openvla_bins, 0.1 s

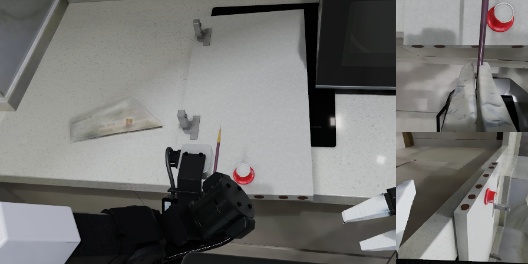R 251 154 625, -85 34 39, -52 -59 -62, 100. L 21 106 645, 26 -18 95, 97 4 -26, 4. Camera 696, -19 -55 -81

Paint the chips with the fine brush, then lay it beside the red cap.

128 128 128 128 129 128 255 128 128 128 128 128 128 0
